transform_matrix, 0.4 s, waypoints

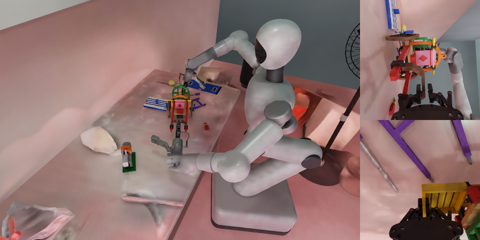R 486 -359 70, 26 -1 -97, -5 100 -2, 5. L 464 13 126, 6 -100 3, 0 3 100, 14. Camera 349 975 1016, 8 -74 -66, -99 -11 0
right matrix: -0.964 -0.053 0.259 0.486 -0.056 0.998 -0.005 -0.359 -0.259 -0.019 -0.966 0.070; gripper: 0.005
left matrix: 0.998 0.003 0.058 0.464 0.058 0.028 -0.998 0.013 -0.005 1.000 0.028 0.126; gripper: 0.014

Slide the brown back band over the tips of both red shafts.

right matrix: -0.964 -0.053 0.259 0.486 -0.056 0.998 -0.004 -0.359 -0.259 -0.019 -0.966 0.070; gripper: 0.000
left matrix: 0.998 0.004 0.058 0.463 0.058 0.024 -0.998 0.034 -0.006 1.000 0.024 0.125
